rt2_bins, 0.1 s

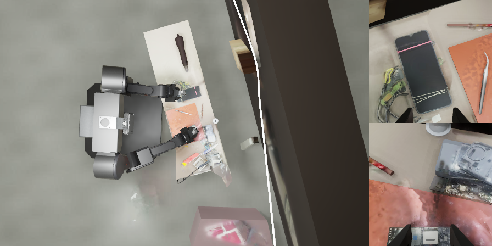R 547 -28 25, 66 40 -64, 52 -85 0, 31. L 428 182 171, 58 0 -81, 0 -100 0, 31. Base. Camera 413 13 2005, 3 0 -100, 100 5 3

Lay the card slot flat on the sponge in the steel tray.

0 128 128 127 129 128 128 173 128 128 128 128 128 128 173 128 128 128
